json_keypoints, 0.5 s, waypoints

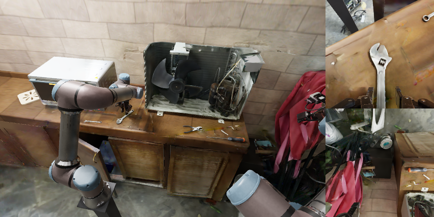R 371 -535 422, 49 -1 -87, -1 100 -2, 88. L 621 526 44, -16 8 -98, 45 89 0, 39. Camera -341 33 1069, 71 14 -69, 19 -98 0
{"right": {"points": [311.8, -533.3, 526.4, 371.8, -588.6, 423.3, 370.3, -481.0, 420.9]}, "left": {"points": [640.6, 516.0, 162.2, 634.7, 552.1, 44.2, 608.2, 499.3, 44.1]}}

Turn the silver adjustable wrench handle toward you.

{"left": {"points": [628.8, 517.4, 146.6, 622.6, 553.7, 28.6, 596.5, 500.3, 28.6]}}
